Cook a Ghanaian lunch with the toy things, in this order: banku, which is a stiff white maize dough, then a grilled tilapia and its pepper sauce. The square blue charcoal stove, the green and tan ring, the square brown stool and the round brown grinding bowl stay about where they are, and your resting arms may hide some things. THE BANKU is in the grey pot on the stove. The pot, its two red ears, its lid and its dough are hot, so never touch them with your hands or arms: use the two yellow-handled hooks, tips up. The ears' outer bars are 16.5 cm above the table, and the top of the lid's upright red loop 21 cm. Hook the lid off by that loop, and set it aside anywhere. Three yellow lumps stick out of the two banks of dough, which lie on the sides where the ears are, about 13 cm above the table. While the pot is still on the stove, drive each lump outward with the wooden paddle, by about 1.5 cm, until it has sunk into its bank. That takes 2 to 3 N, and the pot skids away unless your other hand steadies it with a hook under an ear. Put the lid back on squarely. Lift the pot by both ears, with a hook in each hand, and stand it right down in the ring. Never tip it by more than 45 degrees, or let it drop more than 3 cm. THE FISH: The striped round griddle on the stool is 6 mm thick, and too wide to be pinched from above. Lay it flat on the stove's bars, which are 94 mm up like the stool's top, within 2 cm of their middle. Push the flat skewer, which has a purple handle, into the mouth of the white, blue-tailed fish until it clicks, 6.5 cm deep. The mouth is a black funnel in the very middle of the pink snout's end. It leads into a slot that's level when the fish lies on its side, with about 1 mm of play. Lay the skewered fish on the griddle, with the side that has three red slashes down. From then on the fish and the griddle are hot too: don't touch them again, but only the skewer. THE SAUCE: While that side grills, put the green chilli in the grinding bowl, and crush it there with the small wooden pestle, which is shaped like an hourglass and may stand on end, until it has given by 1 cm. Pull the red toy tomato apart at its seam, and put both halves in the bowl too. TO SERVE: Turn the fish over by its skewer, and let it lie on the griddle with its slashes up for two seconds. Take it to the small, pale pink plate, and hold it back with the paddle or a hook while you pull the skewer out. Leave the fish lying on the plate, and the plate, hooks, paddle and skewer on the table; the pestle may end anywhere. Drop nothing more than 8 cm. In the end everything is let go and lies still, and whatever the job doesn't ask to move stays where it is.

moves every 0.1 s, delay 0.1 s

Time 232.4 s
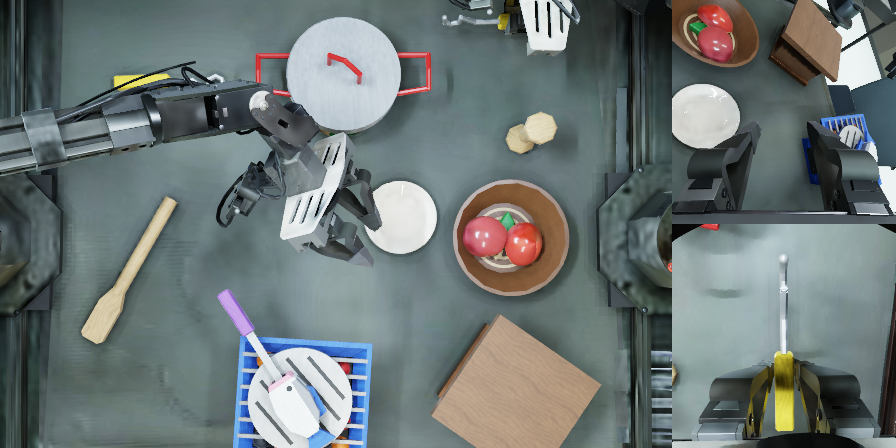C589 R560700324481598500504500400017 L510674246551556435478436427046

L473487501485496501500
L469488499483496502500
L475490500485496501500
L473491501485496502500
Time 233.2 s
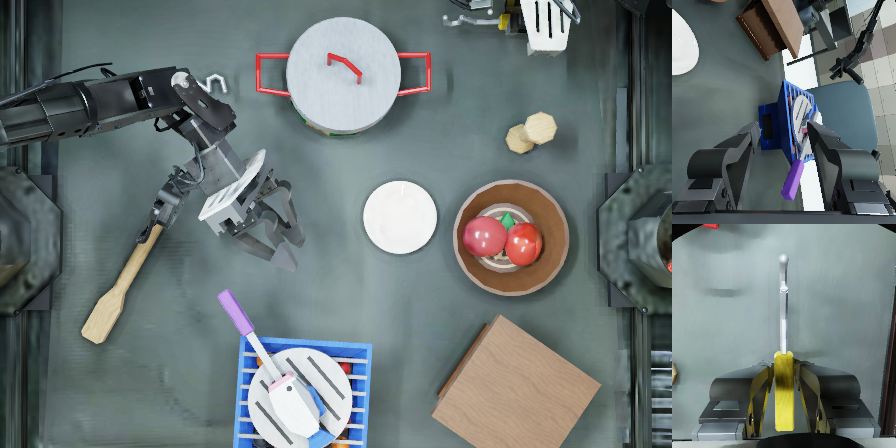C589 R560700324481598500503500400017 L489673244552534422487412454046

L473496500485497503500
L473499500484497503500
L468503498482497504500
L475503500485497504500
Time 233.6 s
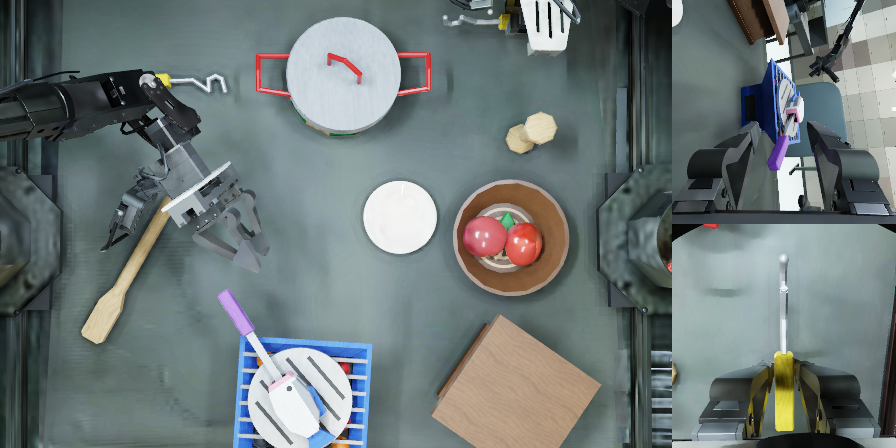C589 R560700324481598500503500400017 L477674242553520417491405472046

L473506500484496505500
L470507499483496505500
L474506499485497505500
L481508495487498504500
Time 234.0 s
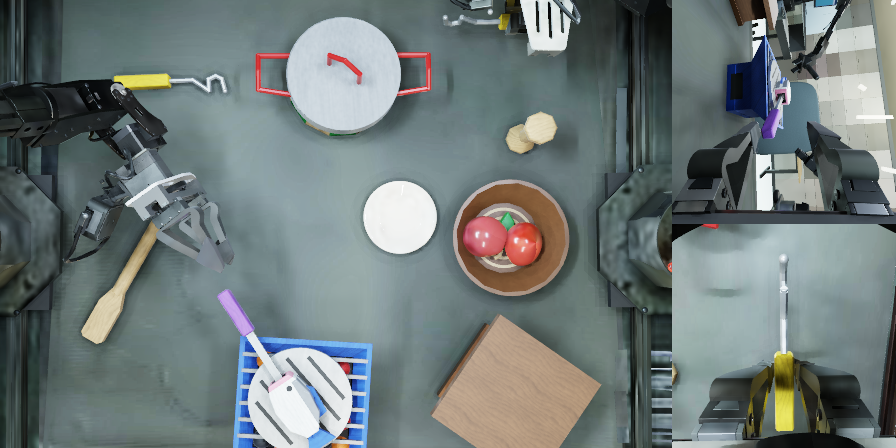C589 R560700324481598500503500400017 L469676241554509416495401486046

L486509490489499504500
L489509490491500504500
L496508490494500503500
L501508490497500502500
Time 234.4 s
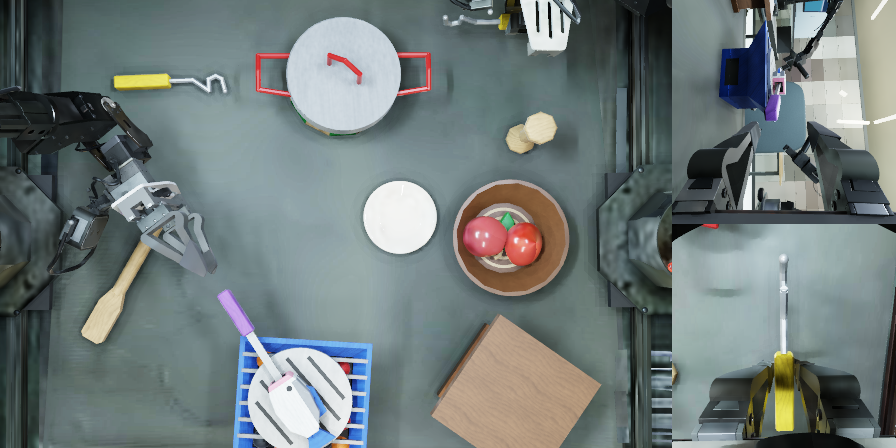C589 R560700324481598499503500400017 L464678239555501417498400497046

L503508491
L503507492
L502507493498500503500
L502507493499500503500
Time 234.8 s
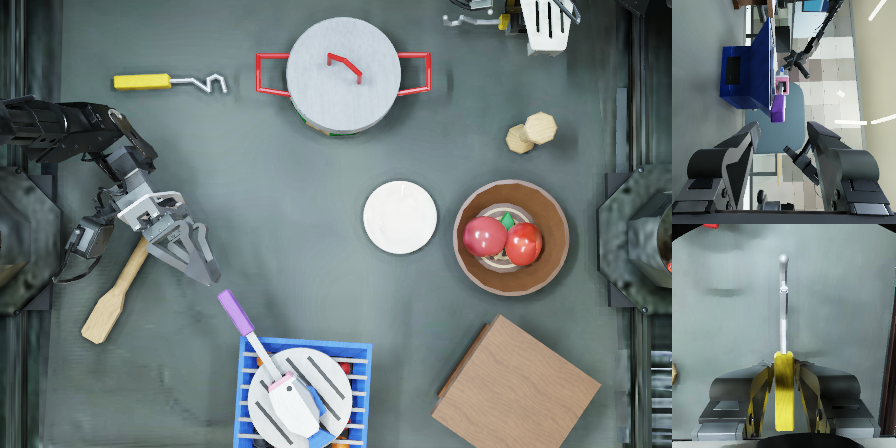C589 R560700324481598499503500400017 L466681236555500417498400498046

L502506494
L501505496
L500503498
L499501499
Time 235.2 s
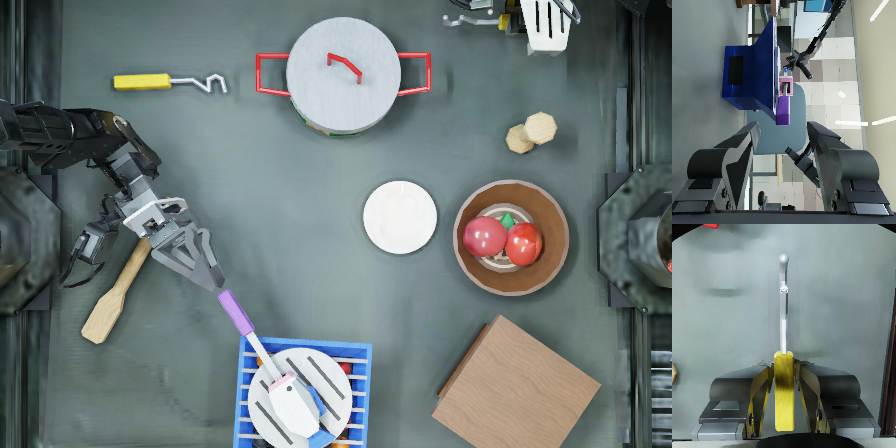C589 R560700324481598499503500400017 L466682235555501417498400498046

L499500500498500501500
hold
hold
hold
hold
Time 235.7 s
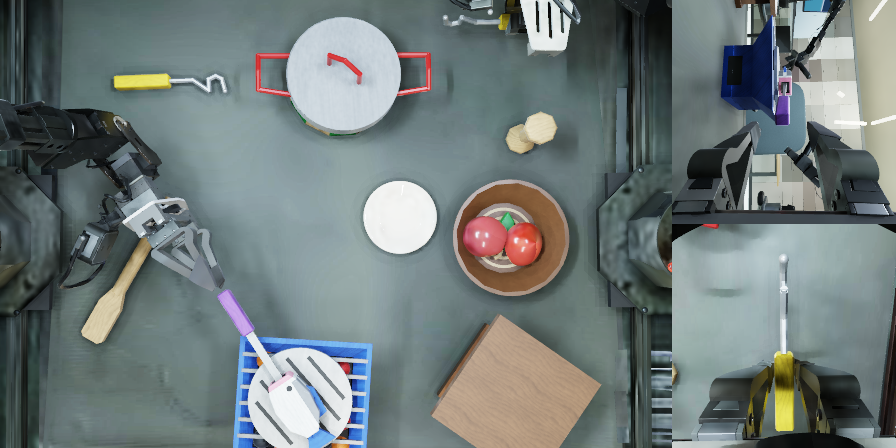C589 R560700324481598499503500400017 L466682235555500417498400499046

hold
hold
hold
L507501491
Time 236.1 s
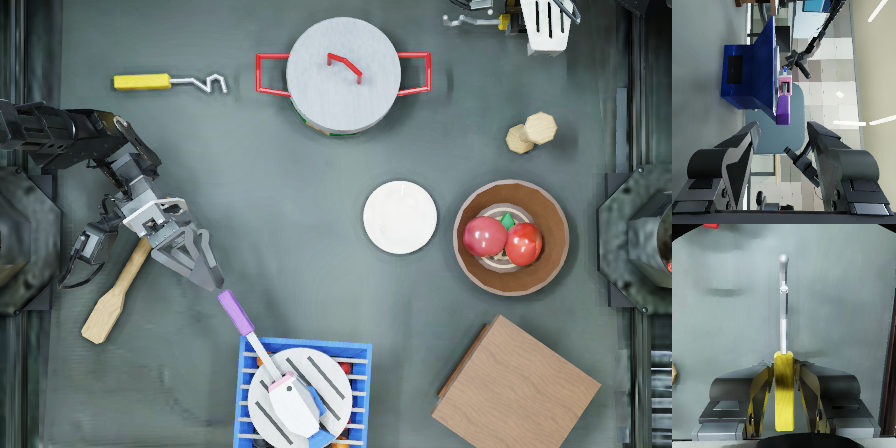C589 R560700324481598499503500400017 L466682235555500417499400499046

L515502484
L518501476
L519501476
L514500486
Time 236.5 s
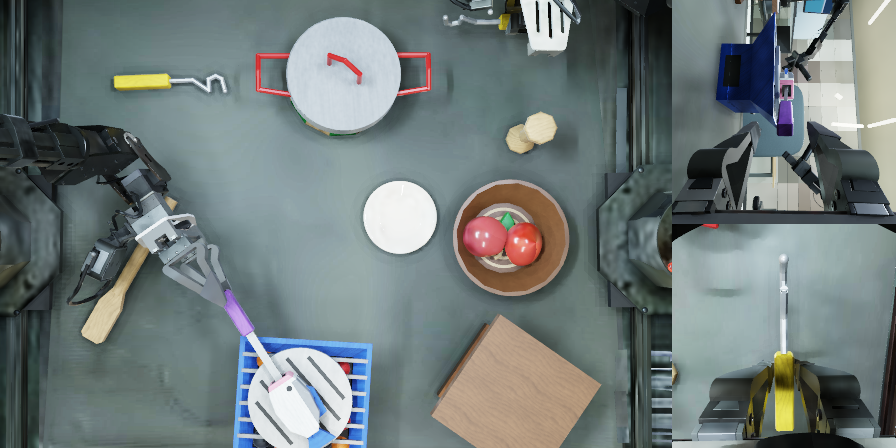C589 R560700324481598499503500400017 L470682229555500417500400501046

L509499495
L505498501
L502498503
L502498503501500499460
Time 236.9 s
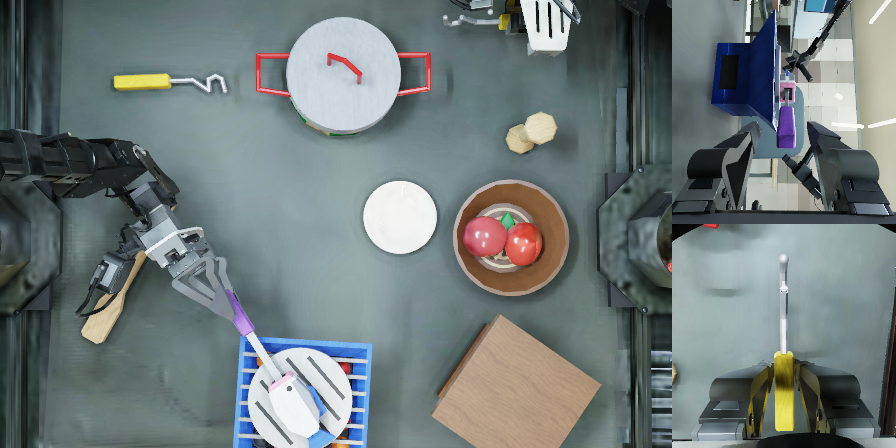C589 R560700324481598499503500400017 L472683226555500417501400501046

L502498502501500499460
L502498502501500499468
L503498503501499498484
L503498503501499498485
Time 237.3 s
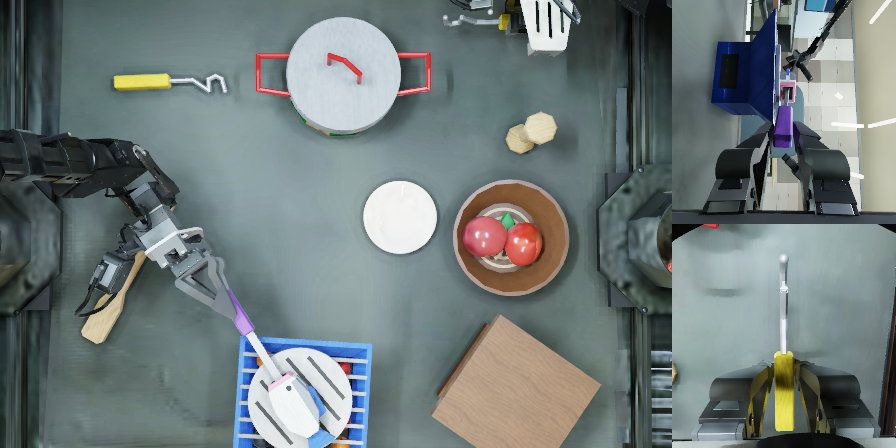C589 R560700324481598499503500400017 L471683226555500416501400501016

L503498503501499498485
L502487502
L502476500502500498490
L501468501
L500466500
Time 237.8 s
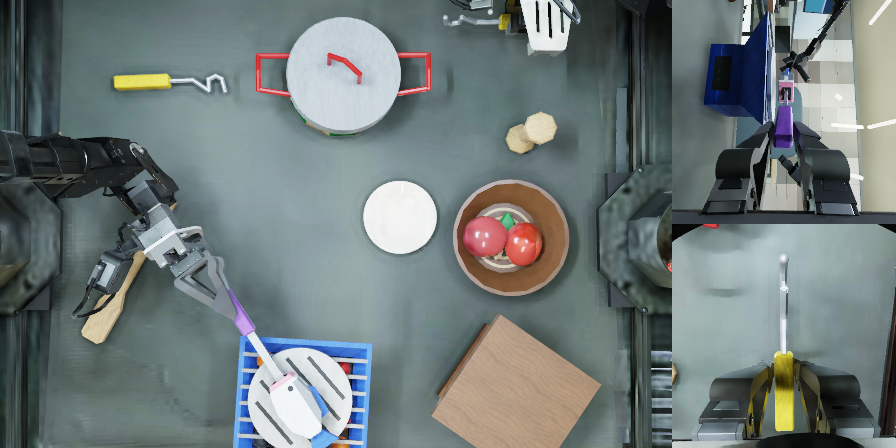C589 R560700324481598499503500400017 L472678226555500417501400501016

L500477500512500482490
L500488500522500465490
L500496500528500457490
L501497500528500455490
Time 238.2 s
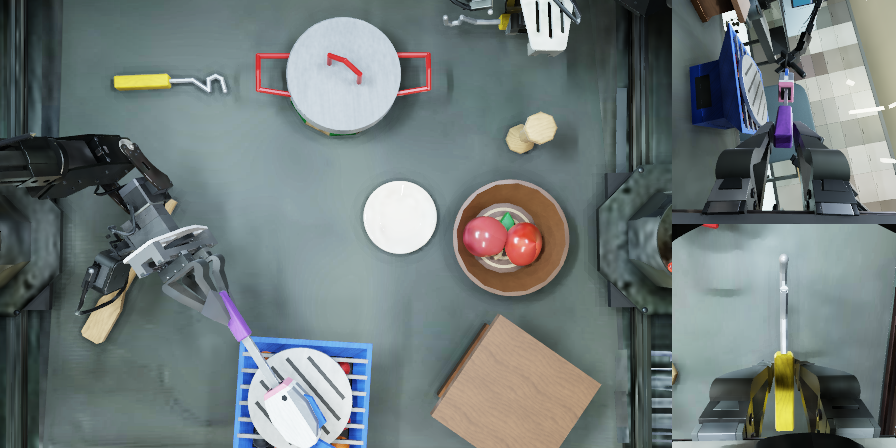C589 R560700324481598499503500400017 L471672226555500417467408478016

L502498501528501455490
L502498501528500456490
L503498502529500455490
L504498502529500455490
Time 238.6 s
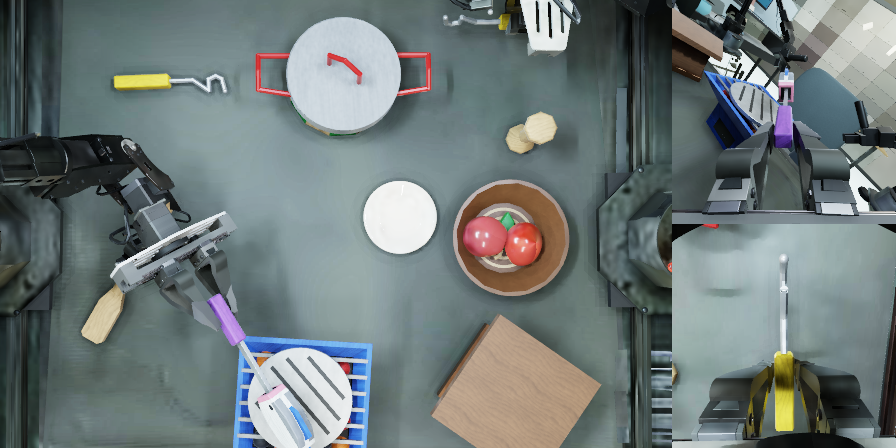C589 R560700324481598499503500400017 L470672225555500416427452452016

L505498503529500454490
L505498504529500454490
L505497504529500454490
L505497504529500454490
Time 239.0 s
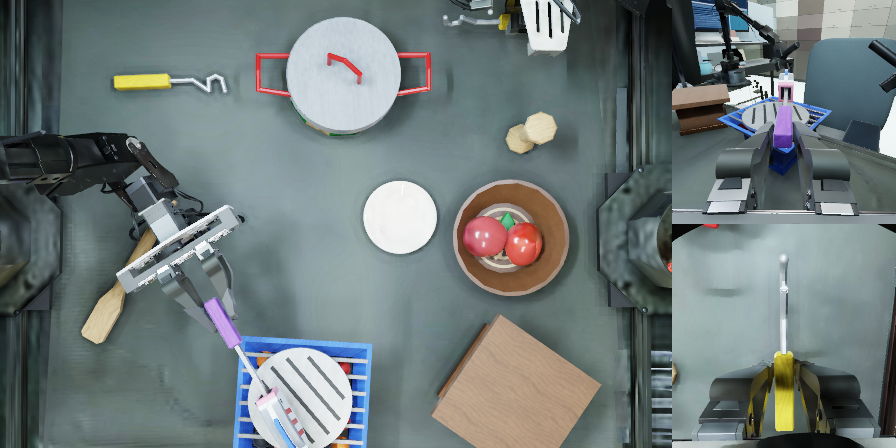C589 R560700324481598499503500400017 L470673225554500416416509446016

L505497504529500454490
L505497504529499453490
L506497505529499453490
L506496505530499453490
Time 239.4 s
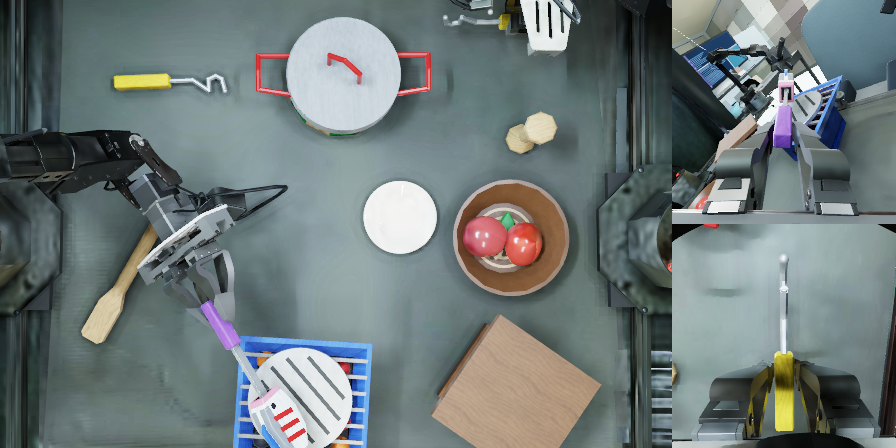C589 R560700324481598499503500400017 L470674225554500416438569461016

L506495505530499452490
L506494505530499452490
L507500508519499468490
L509507511509499484490
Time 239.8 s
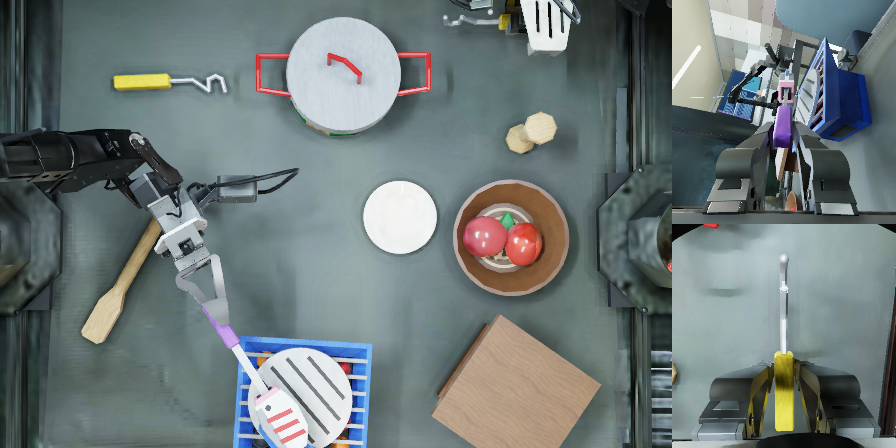C589 R560700324481598499503500400017 L471675225554501416488599493016

L509512513503499493490
L508514512502499494490
L507515509502499495490
L506515508502499495490
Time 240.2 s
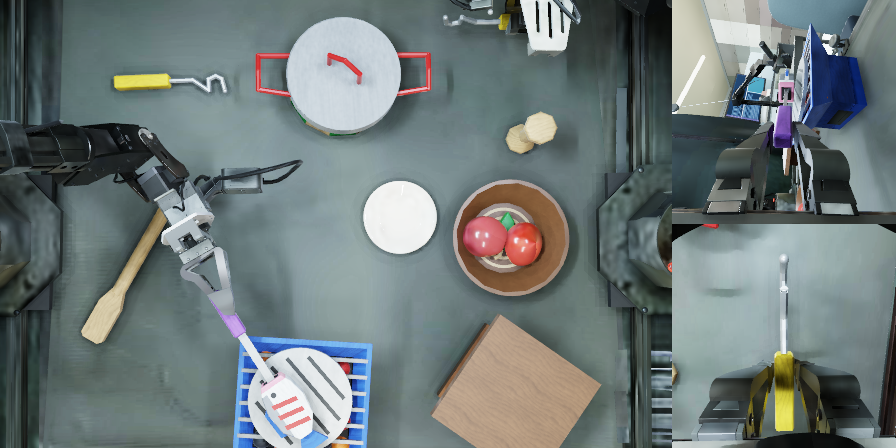C589 R560700324481598499503500400017 L472681228555500416491599494016

L505509507503499496490
L505503506503499496490
L504501505503499496490
L503501503503500497490
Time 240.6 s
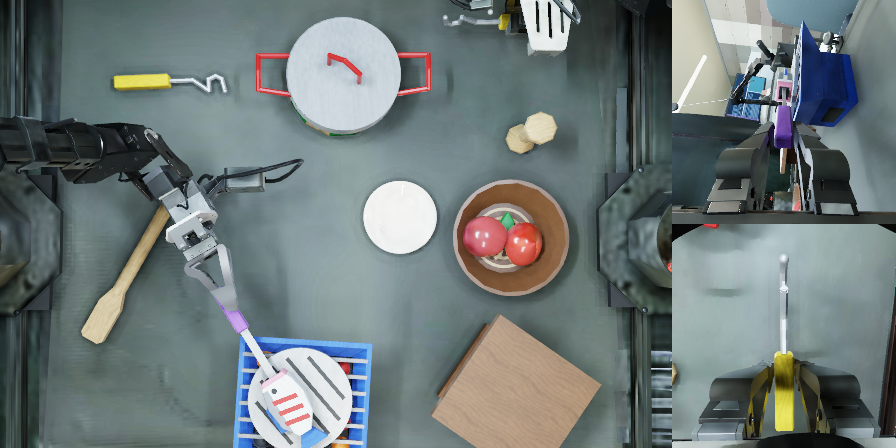C589 R560700324481598499503500400017 L472683228555499416492599494016

L501501502503500498490
L501501502503500498539
L502501502503500498539
L502499502502500497531
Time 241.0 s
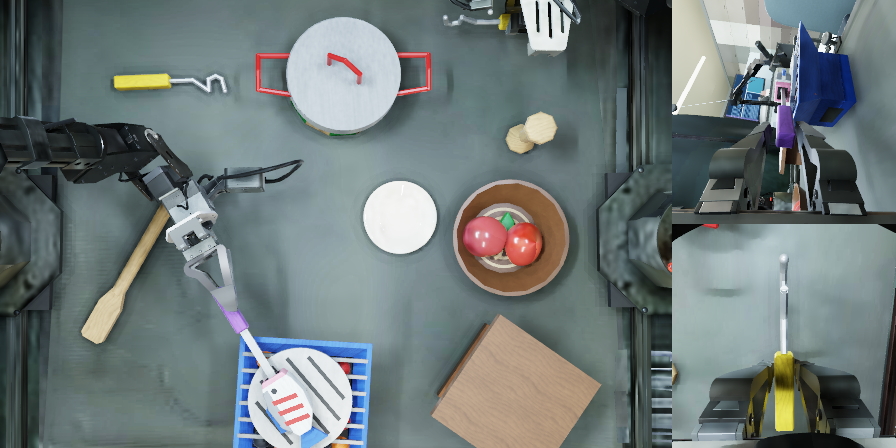C589 R560700324481598499503500400017 L472684228554500416492599494043

L502499502502499497511
L502498502502499497500
L502499503502499497500
L502499502502500497500
L502499503512500481500
L502499503522500466500
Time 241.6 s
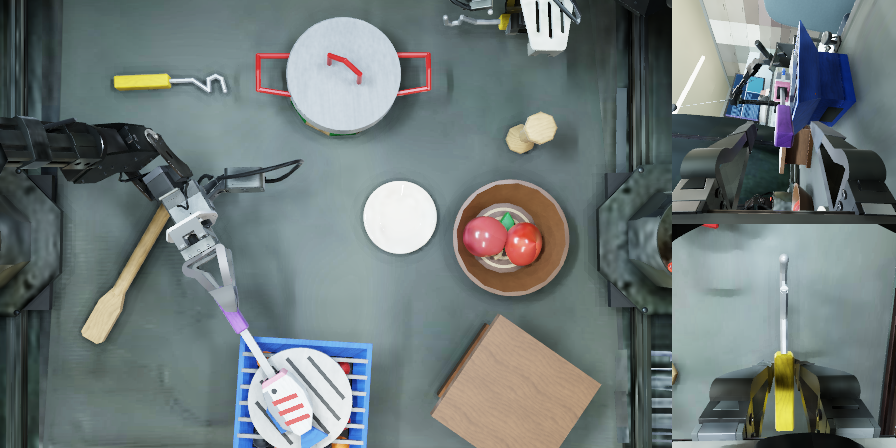C589 R560700324481598499503500400017 L472684228555500416495600496053

L502498502528500457500
L502497503529499455500
L502495502529500454500
L502495502529500454500
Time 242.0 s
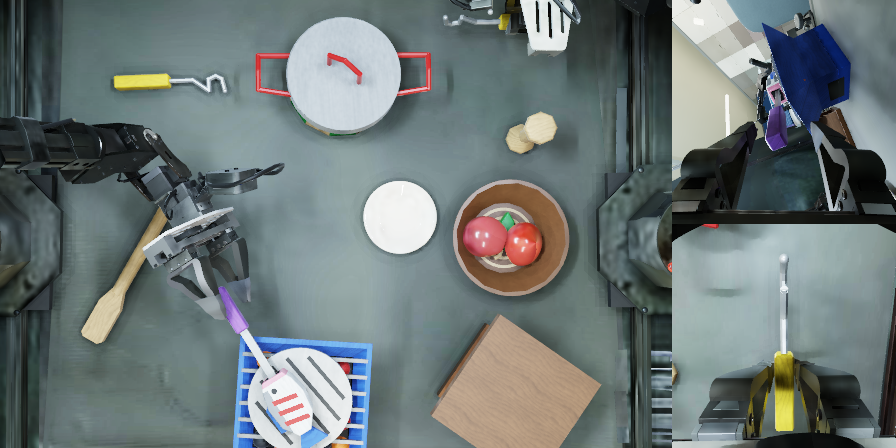C589 R560700324481598499503500400017 L472685229555500416548582531053

L502495502529499454500
L502494502529499454500
L502494501529500455500
L502494501529500455500
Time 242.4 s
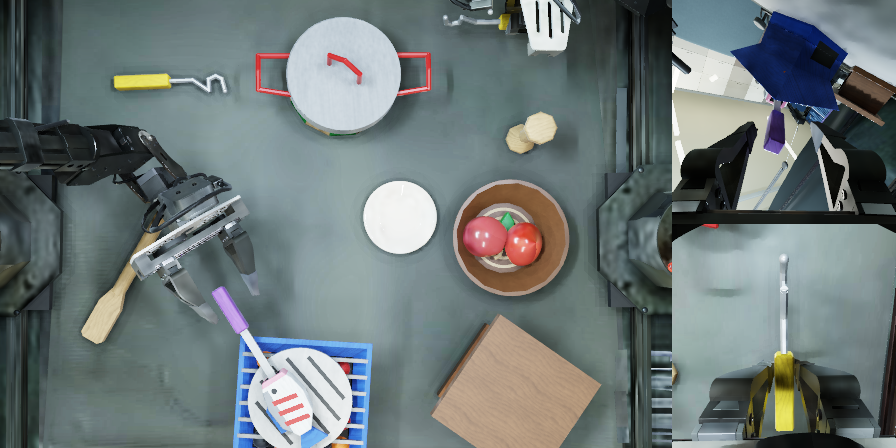C589 R560700324481598499503500400017 L473684229555500417580530553053

L501495500525501475500
L501496498522501494500
L504495499521501503500
L506494500521501505500
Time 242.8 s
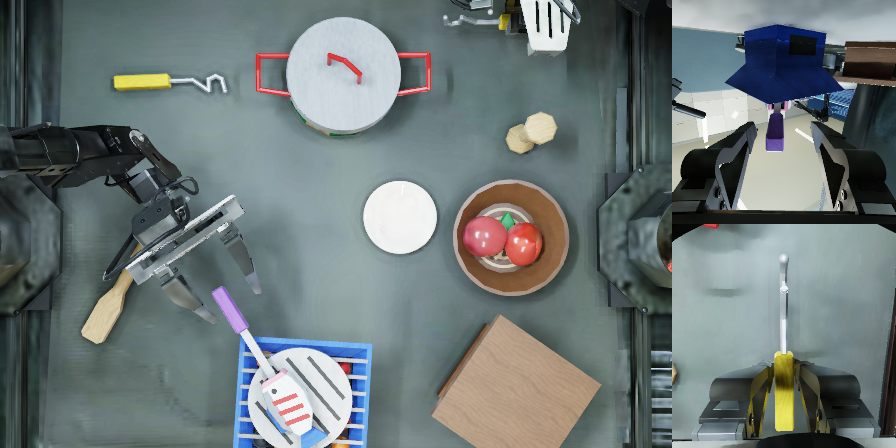C589 R560700324481598499503500400017 L473684229555511417583503556053

L506495501521501506500
L507494502521501506500
L507495502521501506500
L508494503521500506500
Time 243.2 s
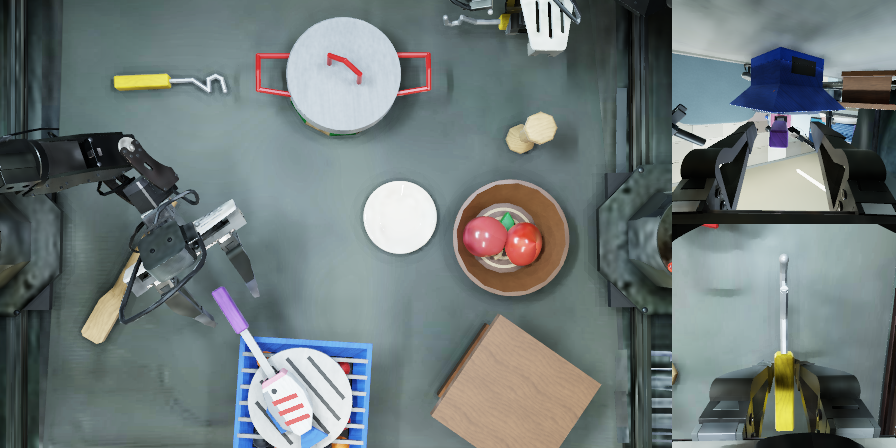C589 R560700324481598499503500400017 L472684228551537422583504556053

L508493502521501505500
L508492503521501505500
L508492502521501505500
L509491503520501505500
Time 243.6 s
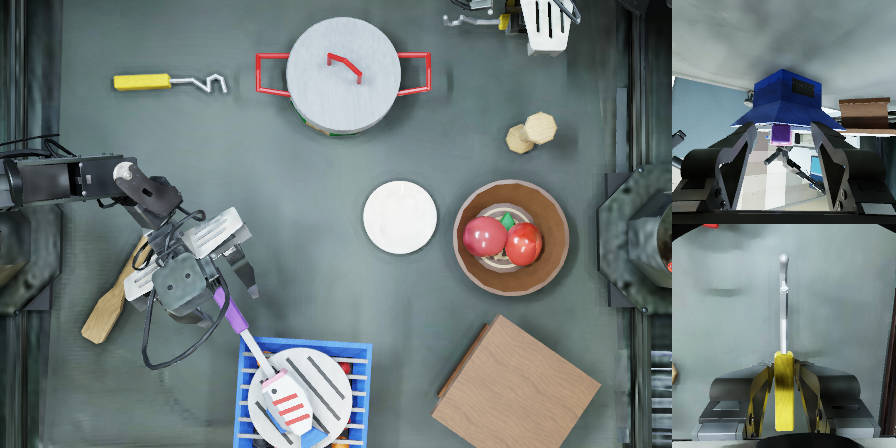C589 R560700324481598499503500400017 L472685228542563434583504556053

L510490502514502501500
L510489503508502496500
L508492504503501496500
L507494503501500497500
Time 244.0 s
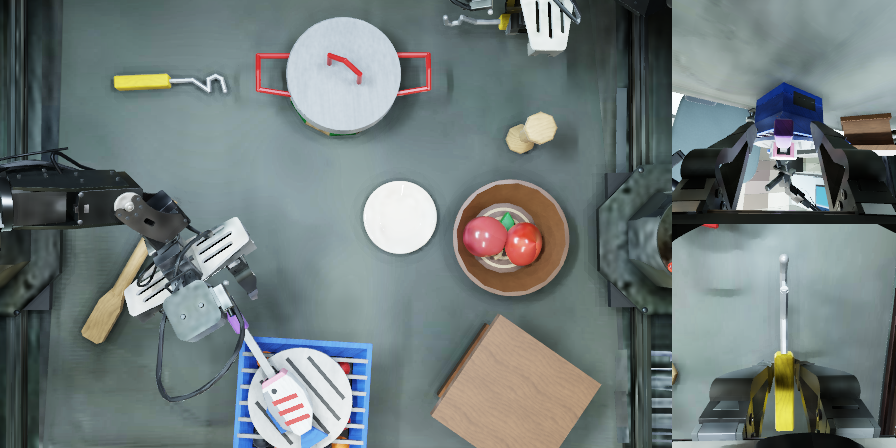C589 R560700324481598499503500400017 L472685228537571440584503555053

L506495503501500497500
L507494503501500497500
L507495503501500497500
L507495504501499497500
L507495503501499497500
L508494503501499497500
L507494503501500497500
L507494503501500497500
L507494503501500497500
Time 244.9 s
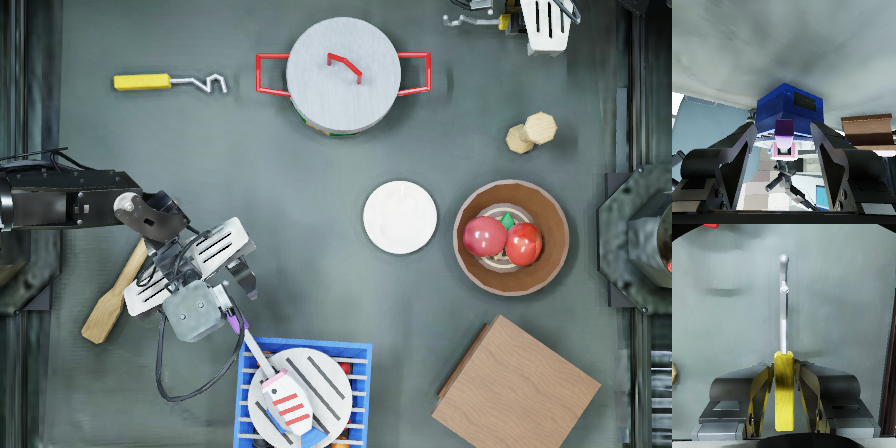C589 R560700324481598499503500400017 L471685228537571440584503555053

L508494503501500496500
L508494504501499496500
L508495504501499497500
L508494504501499497500
L507495504501499497500
L508494504501500496500
L505494501502500496500
L503494499502501495500
L503493499502501495500
L504493499501501495500
L505494500501501496500
L504496500500501498500
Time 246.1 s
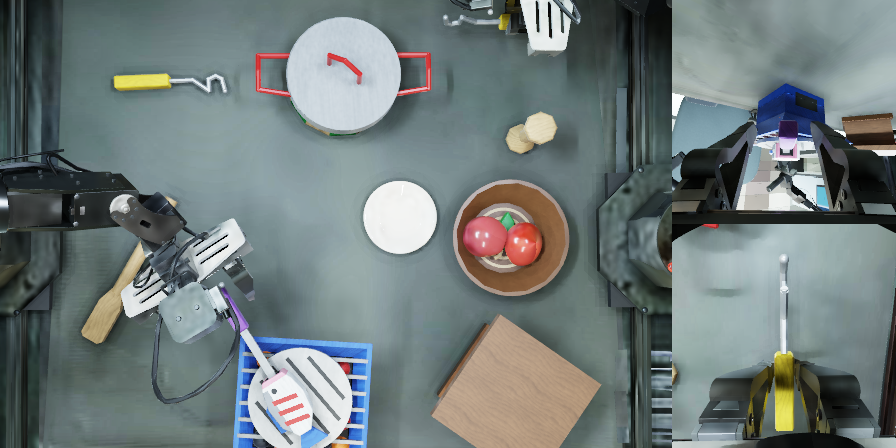C589 R560700324481598499503500400017 L471686227537571440584502555053

L504495500501501497460
L506495501501500497460
L506496501501500497460
L506495501501500497479
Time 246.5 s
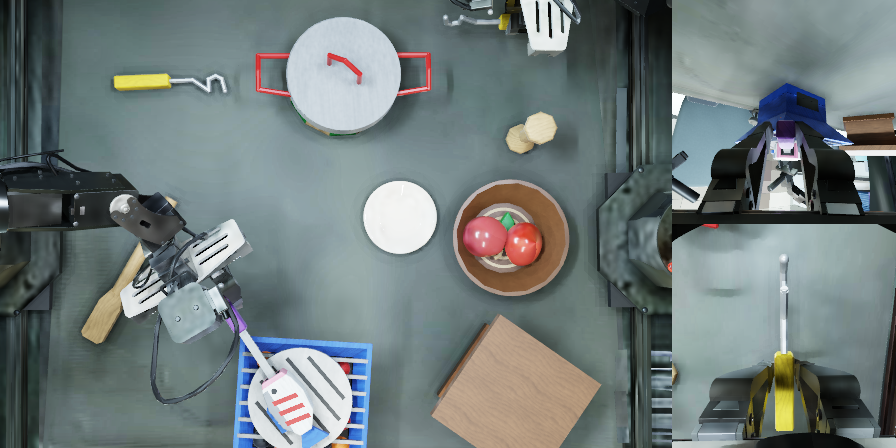C589 R560700324481598499503500400017 L470686227537571440584503554018

L506495501501500497485
L505496501501500497485
L505496501501500497485
L506495501501500497490
L505495501
L506495502
L506495501501500497490
R497485496500503500490 L505495501501501497490
R495472491500506500490 L506495501501500497490
R494460491501507501490 L506495502501500497490
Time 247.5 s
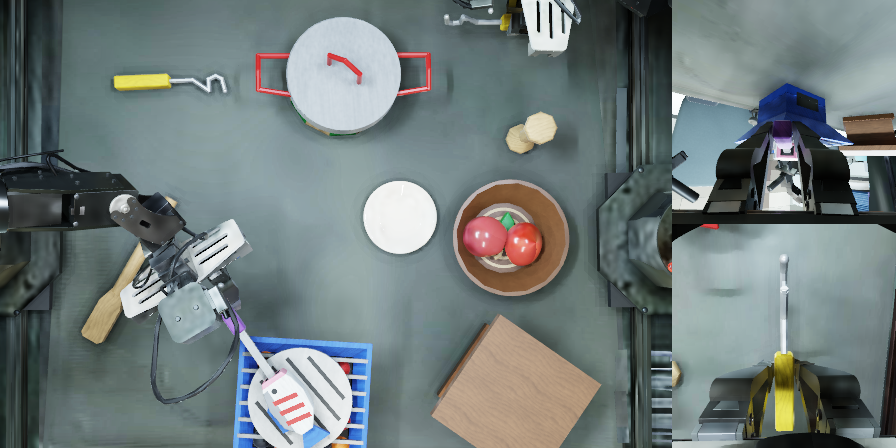C589 R561698322482598499498499400017 L470686227537571440584503555016

R489457486502510501490 L511476507501497495490
R487456482502513501490 L516457512502495494490
R486464474501514500490 L524458523502489493490
R486472468500515500490 L528468531503484493490
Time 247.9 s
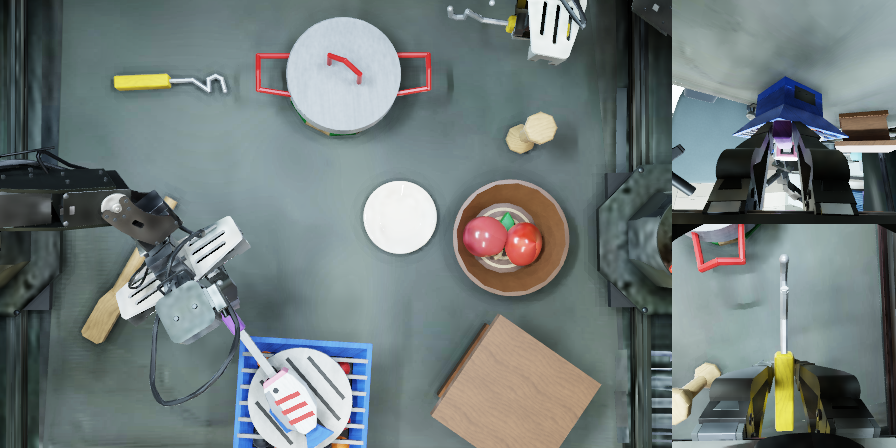C589 R558684316482598502482499402017 L472679229540571442581503559016

R484482465501516500490 L530482537502480494490
R484489463501517500490 L530488538502479495490
R489495475501510500490 L523489527502486495490
R489498474501510500490 L521495526502486496490
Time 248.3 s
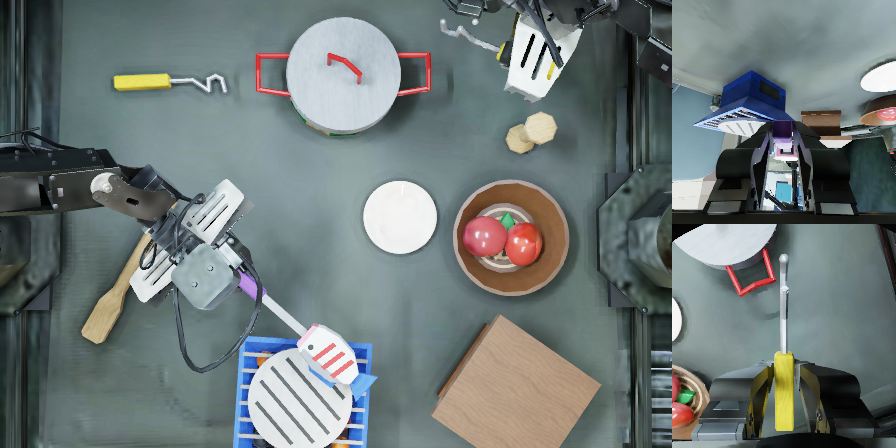C589 R553679304483598506463499407017 L478677240552572453566502575016

R488501470501515500490 L521502528501484497490
R488501473501511500490 L519502525501486497490
R488501471501511500490 L518508526501485498490
R488501468500515499490 L519513529501483498490
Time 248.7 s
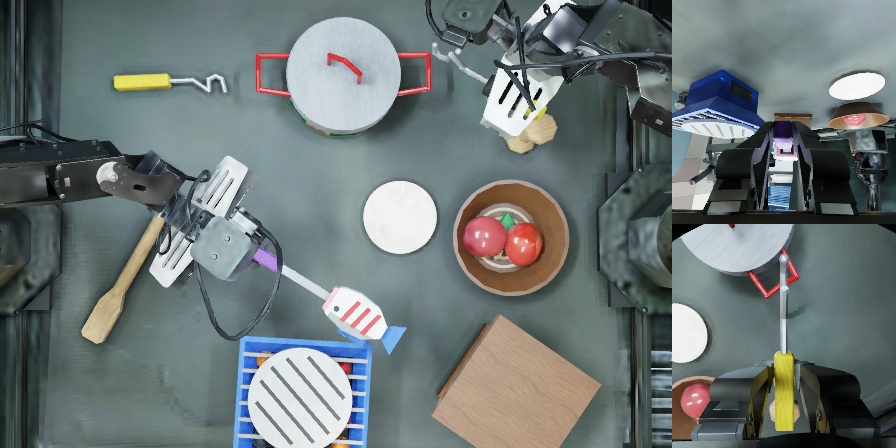C589 R550679295484598509446499416017 L482680246558572462553502585016

R489501472500511499490 L516511525501486498490
R488502472501510499490 L516515526502486498490
R489503472501513499490 L518520527502484498490
R490503473501511499490 L517519525502486498490
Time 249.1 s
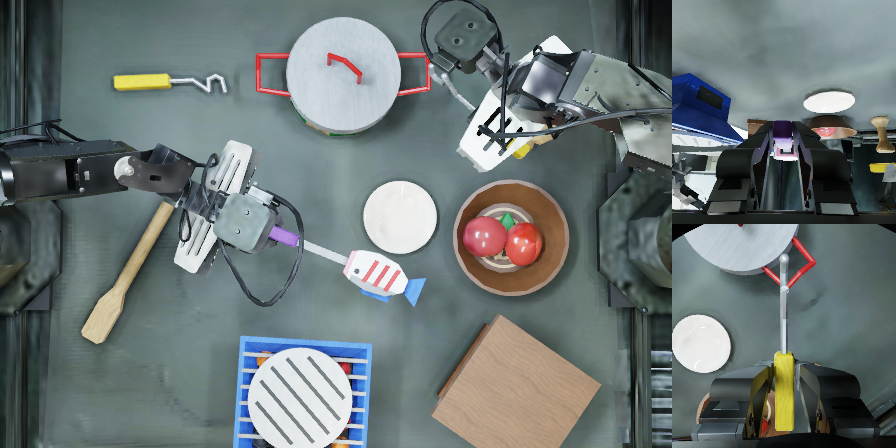C589 R547679285487598512433500426017 L486686253563572471539502592016

R487501471501511499490 L515523525502486498490
R485500471501513500490 L515527524502486498490
R484499473501511500490 L513525522502487499490
R481500472502512500490 L511522516501490499490
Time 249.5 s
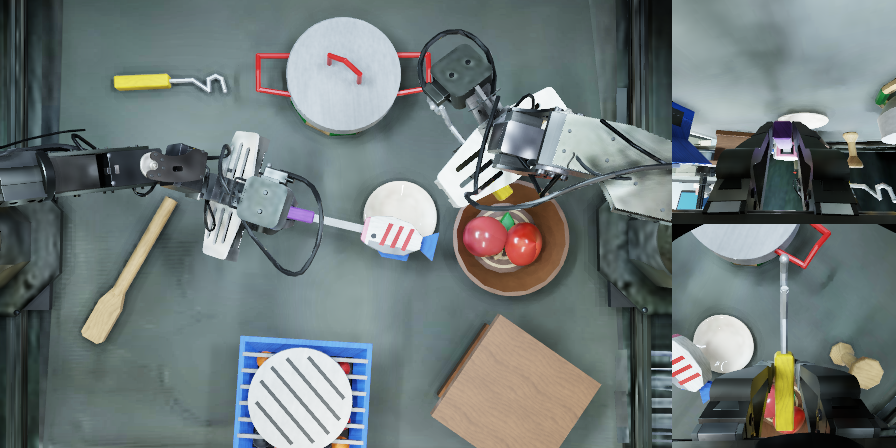C589 R543680273490599514420500440017 L490698261567572484523501597015

R478502470502514500490 L510521512501493498490
R481503474501511500490 L507516507501495499490
R479504475501510500490 L506512505500496499490
R477506474502513500490 L505512502
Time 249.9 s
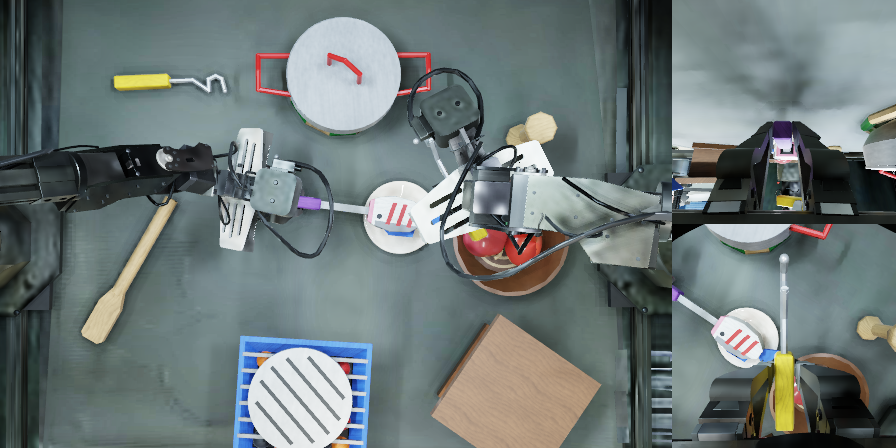C589 R538681263493599516410501455017 L491706263568572488516501599015

R478506476502510500490 L505509500500500498490
R476507474501509500490 L504503499
R473509475501512500490 L504499500
R475509477502511500490 L503498501
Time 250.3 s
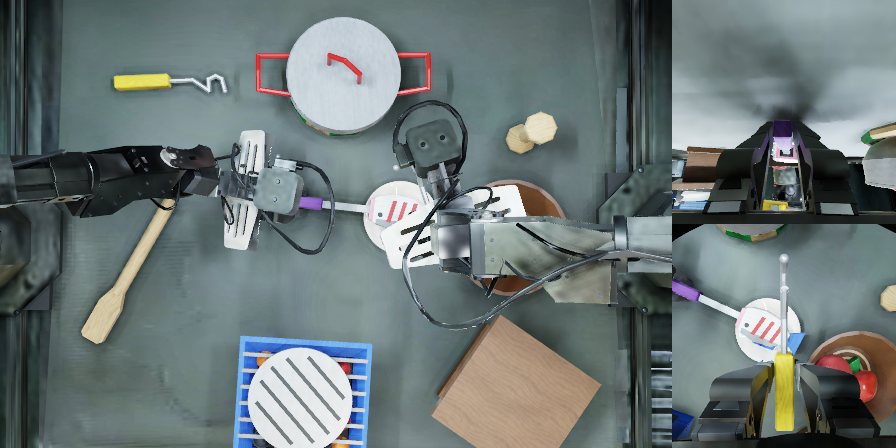C589 R531685254496598517404502471017 L492709263569571488515502599015

R474511476502509500490 L503497501
R471513476502510501490 L503496502502502499490
R471513477501510501490 L504495502503502498490
R480508485501505501490 L503496502
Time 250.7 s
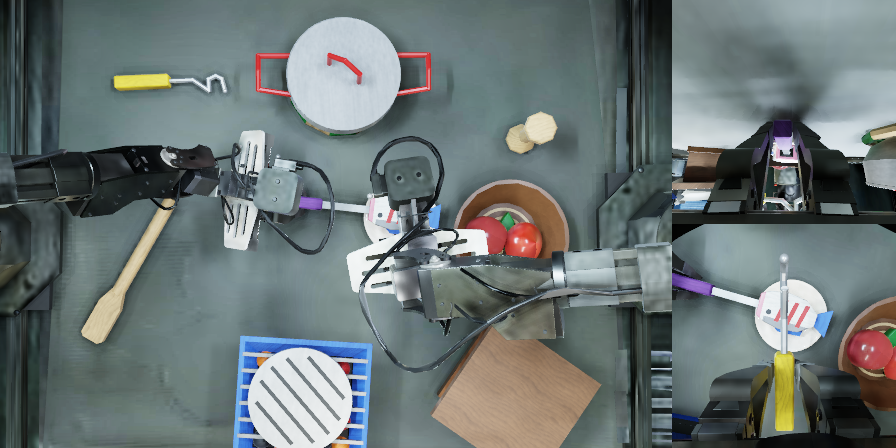C589 R523690245499598518401502485017 L492709263569571488516502599015

R483507488501504500490 L504496501
R483507490501505500490 L504496502
R482506489501504501490 L504496502
R485505489501503501490 L503496502
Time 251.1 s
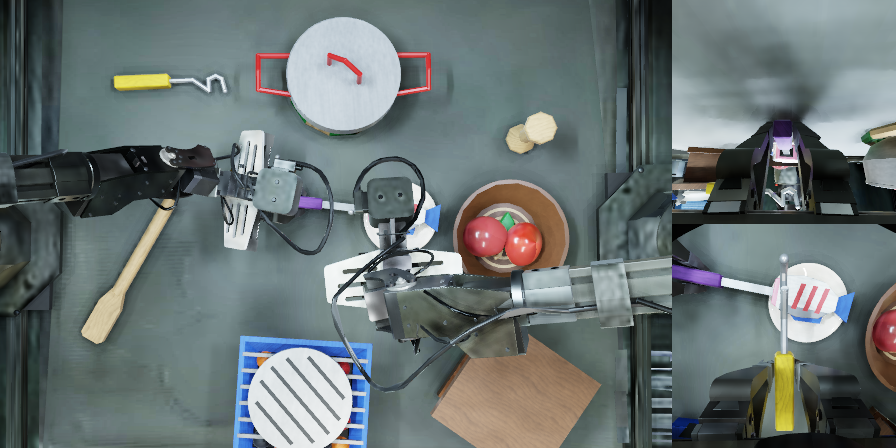C589 R518693241501598519400502491017 L492709263569571488516502599015

R486503491501503501490 L504496501
R489503493 L504495501
R490502494501502501490 L504495501
R490501494 L504496501
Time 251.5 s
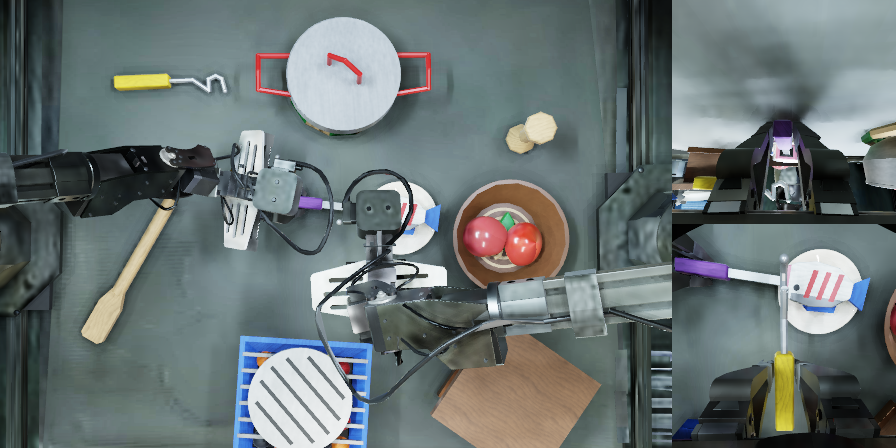C589 R515695239501598519400502495017 L492709263569571488516502599015

R490501494501502501490 L504495502
R492501494 L503496501
R494499495 L503496502
R496498498 L504496501
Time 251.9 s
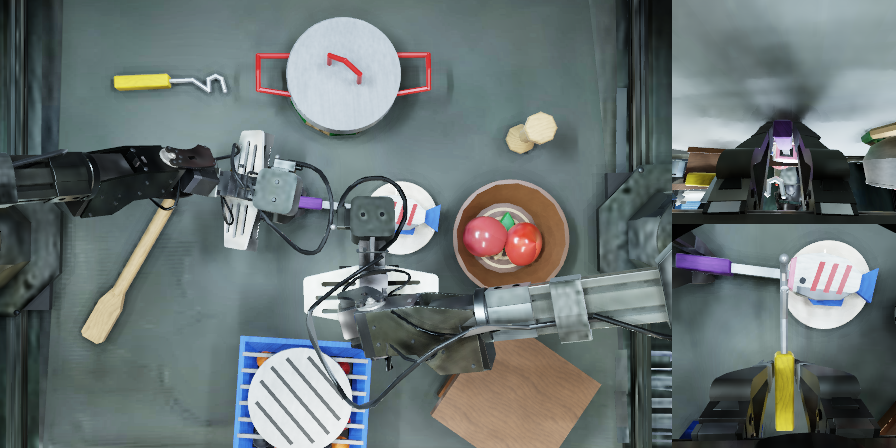C589 R514696238502598519400502498017 L492709263569571488516502599015

R496496498 L503496501
R496496498 L504496501
R495496499 L503496501
R496497499 L503496501
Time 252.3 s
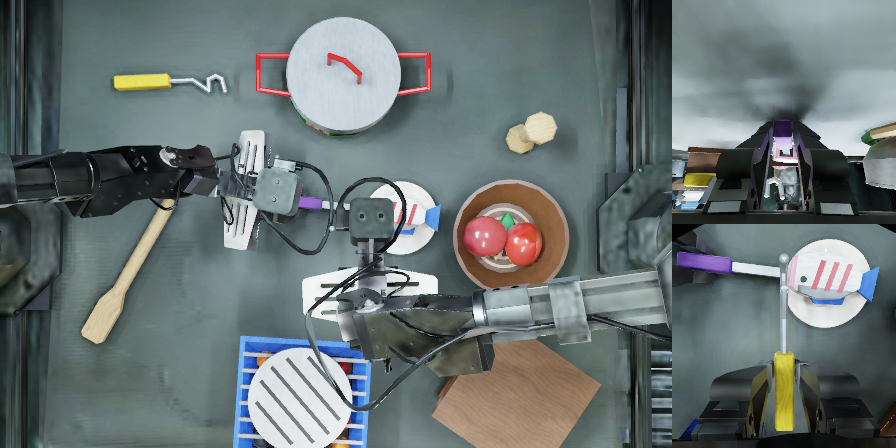C589 R513695237502598519400502498017 L492709263569571488516502599015

R497497499 L504496501
R497497499 L504495502
R497497499 L503496502
R497497499 L504496501
R496497499 L504496501
R497498499 L503496501
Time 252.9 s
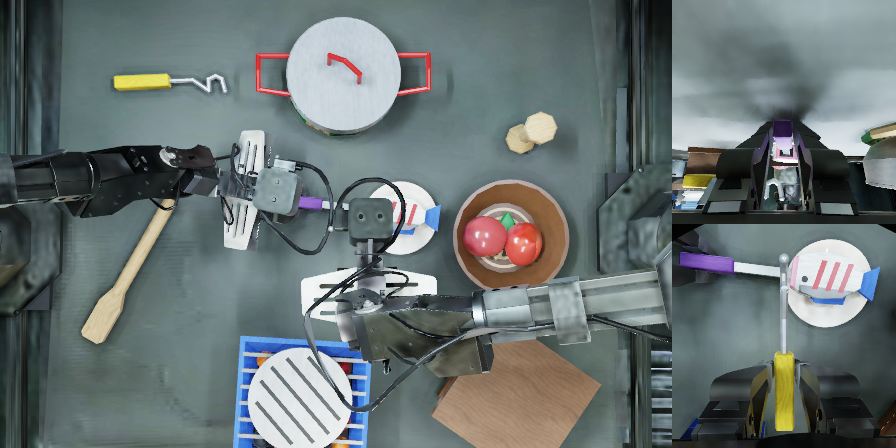C589 R513695237501598519400502497017 L492709263569571488515502599015

L504496502
L504496502
L504496502
L503496501
L504496501
L503496501
L504495501
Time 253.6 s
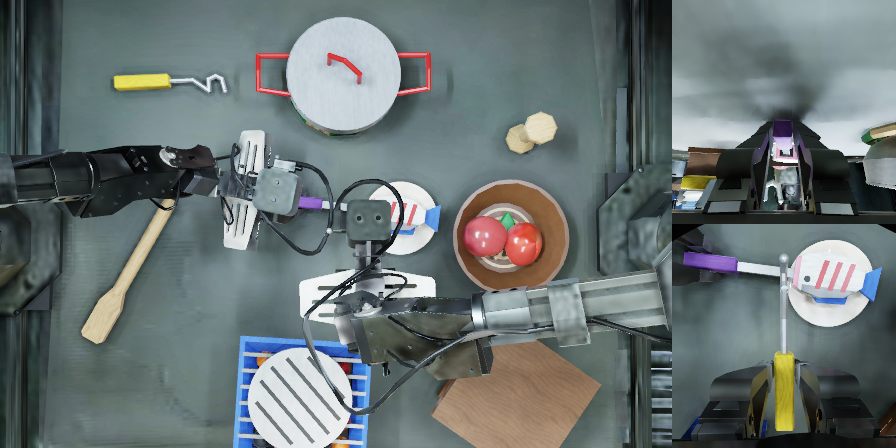C589 R512695237501598520400502497017 L492709263569571488516501599015

L503496502
R501513508 L503496502
R502526517499501499490 L504496502
R504524516 L504496501
R505520514 L503496501
R505518507 L503496501
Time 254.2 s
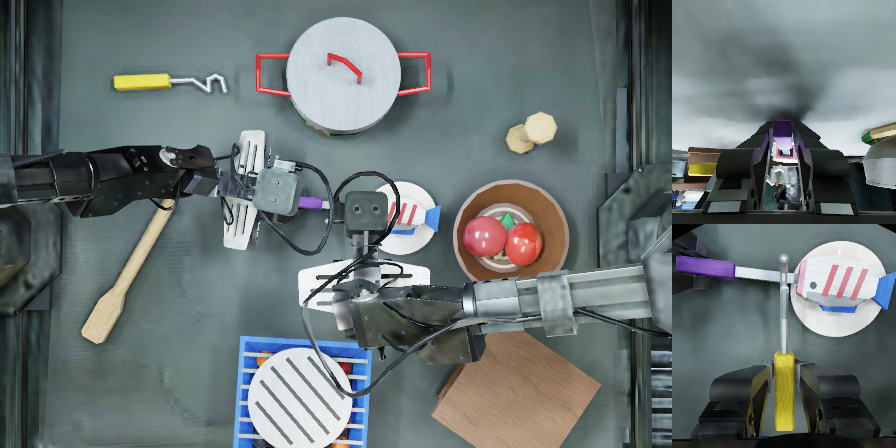C589 R512700240500598519400501498017 L492709263569571488516501599015

R505519503 L503496501
R505519503 L504495501
R505513503 L503496501
R505508504 L503496502
